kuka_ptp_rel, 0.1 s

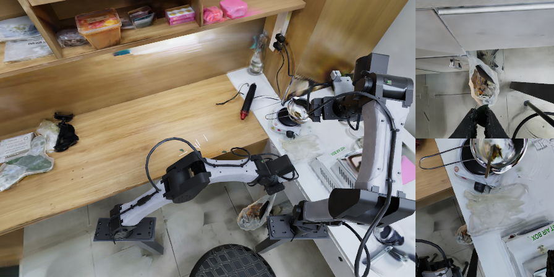R joints -14 78 100 -85 -5 -13, 276 -361 308, 45 -1 -89, -1 -100 1, 94. L joints -74 143 114 -31 -1 -1, 167 -262 2, 15 -47 -87, -96 -29 -1, 9. Camera -162 17 857, 54 -1 -84, -1 -100 0

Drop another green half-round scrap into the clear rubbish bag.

L: PTP_REL {A1 -0.02, A2 0.06, A3 0.07, A4 -0.04, A5 0.00, A6 -0.01}
L: GRIP(6.0)
